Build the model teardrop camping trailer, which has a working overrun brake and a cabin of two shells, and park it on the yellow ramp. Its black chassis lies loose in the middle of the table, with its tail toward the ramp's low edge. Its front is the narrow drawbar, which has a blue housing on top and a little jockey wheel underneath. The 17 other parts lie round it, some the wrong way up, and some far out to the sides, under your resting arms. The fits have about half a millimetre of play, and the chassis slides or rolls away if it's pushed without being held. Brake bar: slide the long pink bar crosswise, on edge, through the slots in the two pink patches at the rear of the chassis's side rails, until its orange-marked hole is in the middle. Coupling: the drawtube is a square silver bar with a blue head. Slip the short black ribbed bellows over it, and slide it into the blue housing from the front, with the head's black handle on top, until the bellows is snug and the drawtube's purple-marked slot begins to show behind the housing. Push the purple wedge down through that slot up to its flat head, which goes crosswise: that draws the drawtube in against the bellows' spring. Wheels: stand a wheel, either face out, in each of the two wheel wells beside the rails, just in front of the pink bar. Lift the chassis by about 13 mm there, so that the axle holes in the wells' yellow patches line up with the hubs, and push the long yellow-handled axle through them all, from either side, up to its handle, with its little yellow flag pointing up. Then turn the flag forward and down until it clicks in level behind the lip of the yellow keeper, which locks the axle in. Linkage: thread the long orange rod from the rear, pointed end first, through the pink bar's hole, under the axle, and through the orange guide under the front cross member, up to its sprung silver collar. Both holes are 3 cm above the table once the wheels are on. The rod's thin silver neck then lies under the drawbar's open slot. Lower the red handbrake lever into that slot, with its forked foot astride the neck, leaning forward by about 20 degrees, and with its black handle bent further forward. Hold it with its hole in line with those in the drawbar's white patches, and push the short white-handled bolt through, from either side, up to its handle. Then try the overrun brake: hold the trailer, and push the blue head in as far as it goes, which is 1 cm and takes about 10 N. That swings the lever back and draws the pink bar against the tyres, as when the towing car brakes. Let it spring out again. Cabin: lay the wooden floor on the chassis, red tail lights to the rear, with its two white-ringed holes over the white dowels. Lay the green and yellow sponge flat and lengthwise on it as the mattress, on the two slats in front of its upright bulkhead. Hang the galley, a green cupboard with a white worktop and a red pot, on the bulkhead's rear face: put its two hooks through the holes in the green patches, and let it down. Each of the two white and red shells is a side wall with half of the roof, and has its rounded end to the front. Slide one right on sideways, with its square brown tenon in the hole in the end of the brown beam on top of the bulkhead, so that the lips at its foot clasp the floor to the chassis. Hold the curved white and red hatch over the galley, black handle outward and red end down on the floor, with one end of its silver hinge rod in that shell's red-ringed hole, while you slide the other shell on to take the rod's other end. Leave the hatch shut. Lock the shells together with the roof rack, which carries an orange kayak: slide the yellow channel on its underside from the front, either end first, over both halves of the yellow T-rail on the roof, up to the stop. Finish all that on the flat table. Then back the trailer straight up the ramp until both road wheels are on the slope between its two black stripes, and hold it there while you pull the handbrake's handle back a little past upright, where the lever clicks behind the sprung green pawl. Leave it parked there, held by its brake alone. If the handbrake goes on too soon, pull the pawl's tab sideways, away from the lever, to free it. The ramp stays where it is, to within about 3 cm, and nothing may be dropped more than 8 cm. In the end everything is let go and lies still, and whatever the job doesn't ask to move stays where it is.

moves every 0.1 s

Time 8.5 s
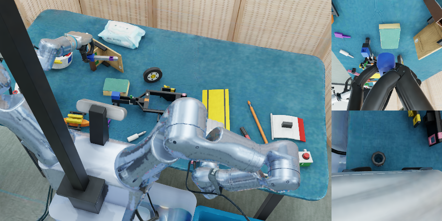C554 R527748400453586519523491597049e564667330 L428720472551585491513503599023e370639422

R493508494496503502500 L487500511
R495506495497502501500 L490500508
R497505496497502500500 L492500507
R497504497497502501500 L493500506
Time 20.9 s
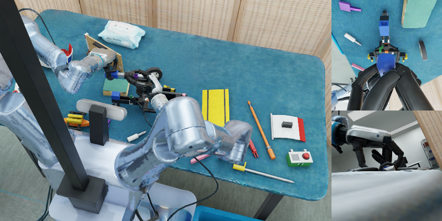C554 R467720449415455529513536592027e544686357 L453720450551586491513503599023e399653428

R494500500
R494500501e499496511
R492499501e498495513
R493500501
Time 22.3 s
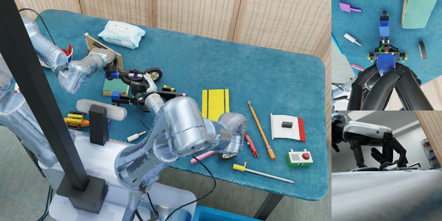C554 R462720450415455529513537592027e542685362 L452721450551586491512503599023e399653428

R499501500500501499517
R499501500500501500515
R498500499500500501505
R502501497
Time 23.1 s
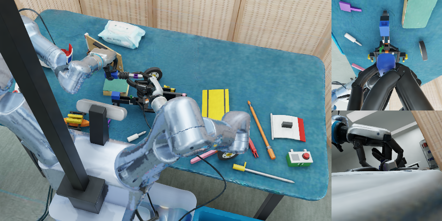C554 R469722447415457530514536592032e546682361 L453721450551586491513503599023e399653428

R531495489504496484500
R522496494502498490500
R521502493502498491492 L489496501500499501490
R526506489503496486492 L479493501
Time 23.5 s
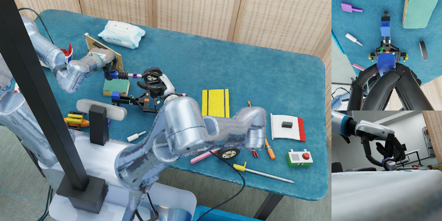C554 R479721445407472524516529594032e554675360 L451720450551586491513504599023e397652428

R523505492503497489500 L482495502
R520506492502497489500 L483502501501500501490
R525511489503496485500 L479506500e485496499
R522508493502497489500 L481505500e488495500
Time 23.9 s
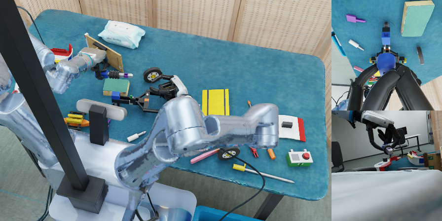C554 R489724442403488520517522596031e560669357 L443720450550586492512503599023e391651428

R521510492503497489500 L483507501500500502490
R525513490503496486500 L481510501
R523512492502498488500 L482509500
R522512493503497489500 L481512500501499501490
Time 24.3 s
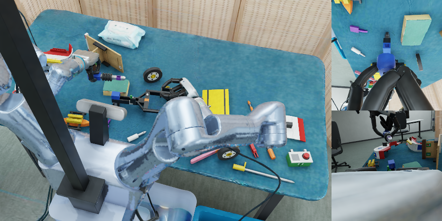C554 R498729439401503516516516597031e563665356 L437723450549587492512502599023e385651427

R525516491503496487500 L477518500
R524515492503497488500 L478518499
R522515492503497488500 L480517500500500502490
R524519491503497486500 L480519501
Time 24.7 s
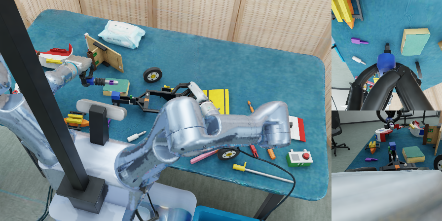C554 R508735436403520512514509599031e564664354 L429730450548587493511502599023e380653424

R523518492503497488500 L481519500
R520518492502497490500 L484517500
R519518492502497490500 L487516501500499501490
R517517493502498491500 L487516500
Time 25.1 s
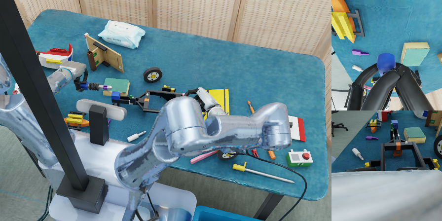C554 R517742433407534510512503599031e564664354 L423737450547588493510502599023e376655422

R510512495502498494500 L492511500
R506510496501498495500 L494510500
R505510496501499496500 L495509500
R505510496501499497500 L495510499
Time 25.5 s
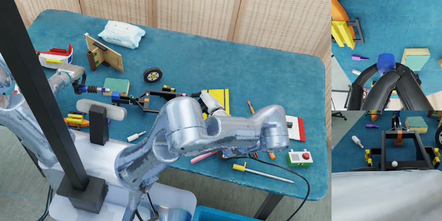C554 R520746432409541509510501599031e563666353 L421741450547588493510502599023e374657421

R504509496500499497500 L495508499
R503507497 L496507499
R503506498500499498500 L496506500
R503506497 L497506500501500501490
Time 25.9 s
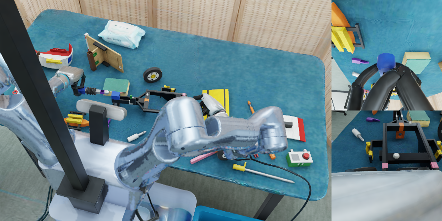C554 R522749432410544509510500600031e562667353 L419743450547588494510502599023e374658420

R502505498501499498500 L497506499
R501505498 L497505499
R500503498 L497503500
R499502498 L498501500
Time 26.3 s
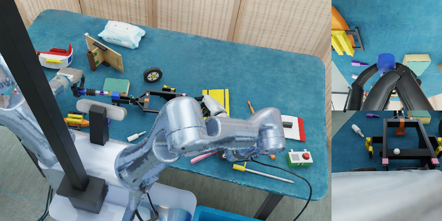C554 R523750432411545509509499600031e561668353 L419744450547588494510501599023e374659420

R498500498
R498500498
R498500499
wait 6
R492504501
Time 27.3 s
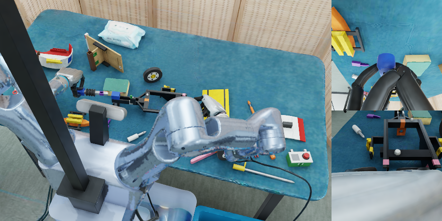C554 R523751431411545508509499600031e561669353 L418745450547588494510501599023e374659420

R485508502500499500500
R488506502
R493503502
R494503502
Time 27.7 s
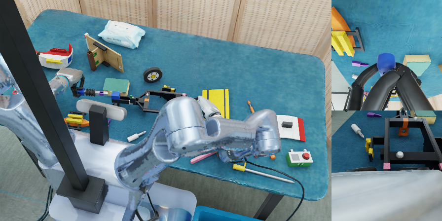C554 R518753431411545507508499600031e560671354 L418745450547588494510501599023e374659420

R491503502
R492504502
R495502502499500500485
R497502502499500500485
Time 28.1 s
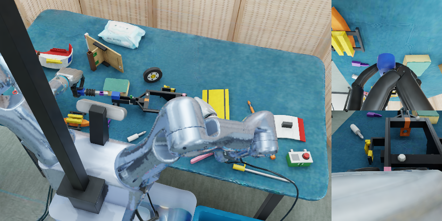C554 R515755431411545507507500600017e558672354 L418745450547588494510501599023e374659420

R497500502
R497501502
R498501502500501500488 L503501500
R500500501500501500487 L506502499499500500490
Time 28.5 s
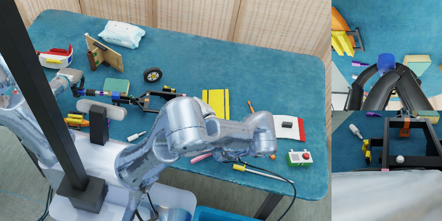C554 R514755432411546507507500600006e558673354 L419745450547588494510501599023e374659420

L508503499
L506502500
L503501500
hold
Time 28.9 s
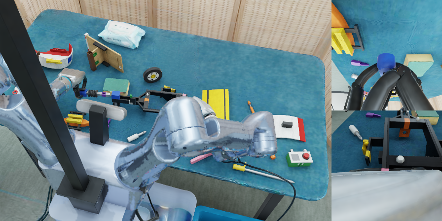C554 R514755432411545507508500600005e558673354 L421746450547588493510502599023e376660420

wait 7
L503500501500501500490
L506500501
L508500501499501500490
L508501501
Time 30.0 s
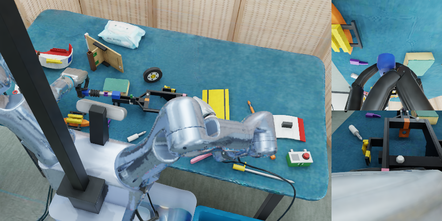C554 R514755432411545507508500600005e558673354 L423746450546588492511503599023e377660421

L507500501499501500490
L507501500
L507500499
L508500499
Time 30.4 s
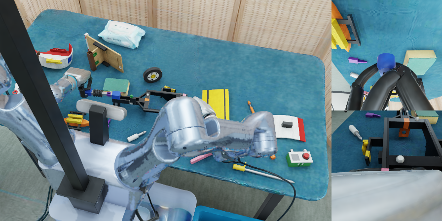C554 R514755432411545507508500600005e558673354 L425746450546588491512503599023e379661421

L508500499
L509501499
L507500499
L507500500
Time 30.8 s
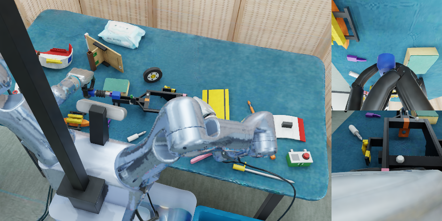C554 R514755432411545507508500600005e558673354 L428746450546588491512503599023e381662422

L508500499
L510501498
L511501498
R497500500 L512501497
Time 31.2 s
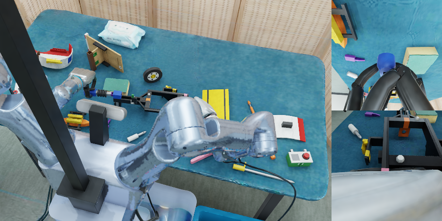C554 R515755432411546508509500600004e558673354 L429746450545589493511503599023e383663422

R497500500 L500500500500500500490
R496499500 L500500500
R495499500
R496499500
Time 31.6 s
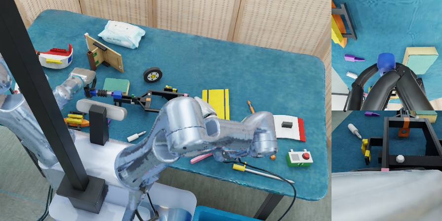C554 R515755432411546508509500600004e558673354 L429746450544589493511503599023e384663422

R496499500
R497499500
R497499500
R497499500
R497499500
R497499500 L504500499
R497499500 L507499498501501499490
R497499500 L508499498
R497499500 L511500498
R497499500 L513500498
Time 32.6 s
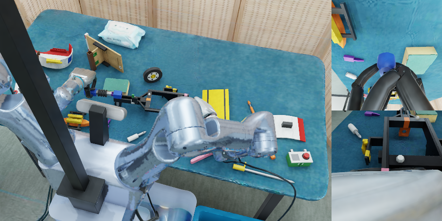C554 R515755432411546508509500600004e558673354 L430746451543590494510502599023e385664422

R497499500 L515500497
R496499500 L517500497499502498490
R495499499 L518500496499502497490
R494499499 L520500495499502497490
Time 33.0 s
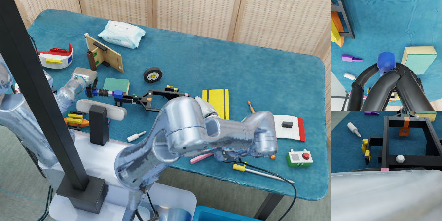C554 R516755432412546508509500600004e558673354 L431746451542591495509501600023e387665422

R494499499 L522500494499502497490
R493499499 L500500500500500500490
R492499499 L500500500
R491499499
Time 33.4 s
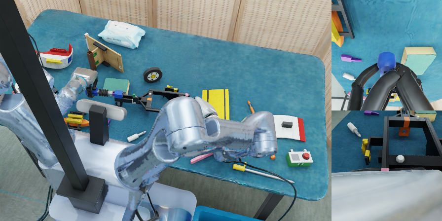C554 R516755432412546508509500600004e558673354 L431746451542591495508501600023e387665422

R494499499 L504500499
R494499499 L504500499
R494499499 L503500499
R494499499 L501500500
R494499499
R494499499
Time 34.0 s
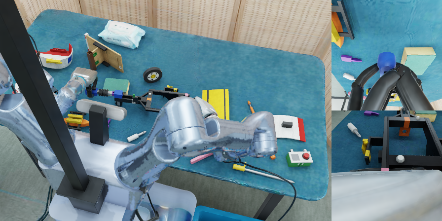C554 R516755432412546508509500600004e558673354 L430746451542591495509501600023e387665422

R494499499 L502499499
R495499499 L502499499
R495499499 L502499499
R495499499 L503500499
R495499499 L503500499
R495499499 L503500499
R495499500 L503500500500502498490
R495499500 L503500500499504495490
R496499499 L506500500499504495490
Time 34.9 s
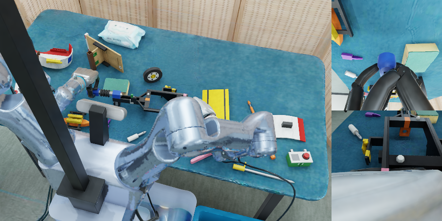C554 R514755432411545507508500600004e558673354 L432746451546589493512502599023e385664422

L503500501500503498490
L503500501
L505500500
L508500499
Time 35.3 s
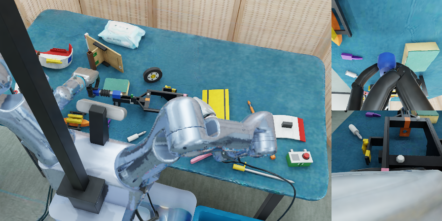C554 R514755432411545507508500600004e558673354 L433747451546588492514502599023e385664422

L510499499
L509499499
L508500499
L505500499
